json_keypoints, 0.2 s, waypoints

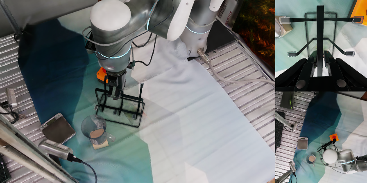R 485 155 157, -1 -1 -100, -65 -76 1, 13. Camera 642 560 998, -24 -40 -88, -88 47 3
{"arm": {"points": [485.3, 156.4, 276.8, 495.3, 167.8, 156.6, 473.8, 142.9, 156.9]}}

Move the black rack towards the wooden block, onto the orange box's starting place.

{"arm": {"points": [487.9, 159.9, 275.3, 508.3, 182.9, 155.2, 468.1, 135.6, 155.4]}}
